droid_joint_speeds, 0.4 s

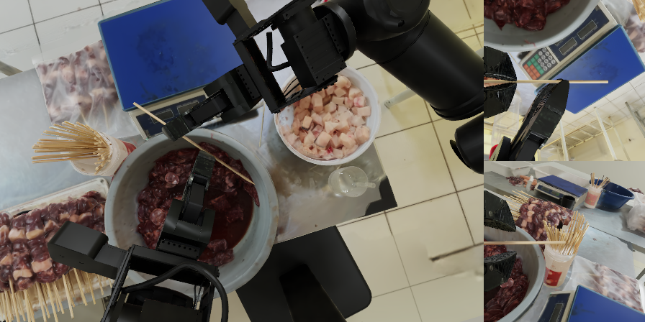R joints -52 -29 40 -89 -136 61 -41, 460 66 293, 12 82 -56, 32 -57 -76, 27. L joints -43 56 -64 -153 121 -33 73, 392 40 300, 63 -40 -66, 35 -62 71, 3. Camera 327 -6 735, 7 -2 -100, -45 -89 -2

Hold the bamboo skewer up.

[-0.01, 0.00, 0.00, 0.01, 0.00, 0.00, 0.00, 1.00, 0.00, 0.00, 0.00, 0.00, 0.00, 0.00, 0.00, 0.99]
